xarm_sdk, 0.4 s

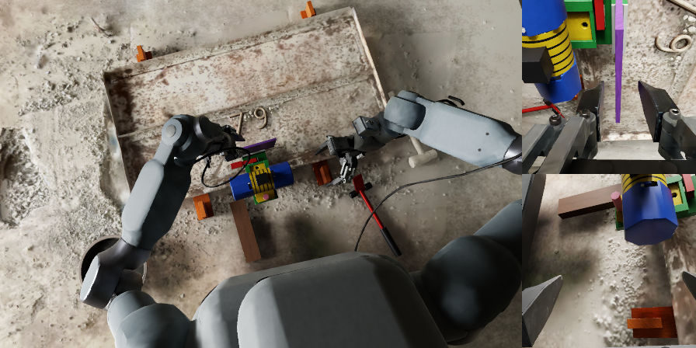R 296 -166 199, -21 63 -75, 97 5 -23, 101. L 405 33 231, 6 -41 -91, 100 7 4, 30. Camera 140 43 1331, 16 -3 -99, -21 -98 0
right.set_servo_cartesian([296.2, -165.8, 199.4, -162.8, -38.7, 82.1])
right.set_gripper_position(848)
left.set_servo_cartesian([405.2, 33.1, 230.6, 177.5, 24.5, 92.7])
left.set_gripper_position(249)

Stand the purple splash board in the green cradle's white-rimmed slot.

right.set_servo_cartesian([296.2, -165.8, 199.4, -162.8, -38.8, 82.1])
right.set_gripper_position(847)
left.set_servo_cartesian([402.2, 81.2, 262.7, 177.2, 24.6, 92.6])
left.set_gripper_position(255)
